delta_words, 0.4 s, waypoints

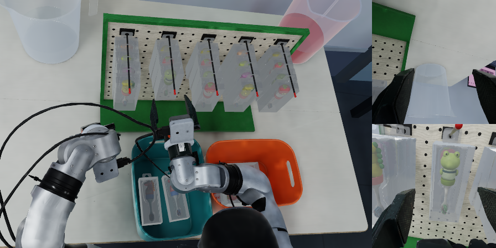R 128 702 371, -21 -5 98, 97 -14 21, 67. L -40 764 298, -21 89 42, -91 -1 -42, 61. Camera 978, 21 89 41, 97 -23 0

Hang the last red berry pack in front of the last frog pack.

R right 29 down 34 near 32 tipnear 4 ccw 20 tipright 29 open 2 L right 1 tipnear 1 ccw 1 close 1
